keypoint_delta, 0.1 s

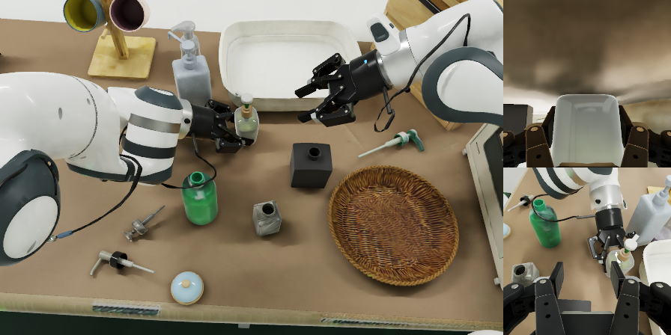R 119 618 512, -77 64 1, -3 -6 100, 55. L 18 831 603, 83 52 21, -25 0 97, 63. Camera 851, 3 86 52, 100 -4 0

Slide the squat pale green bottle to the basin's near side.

R500500500499499505500500496 L500500498507500465489500543
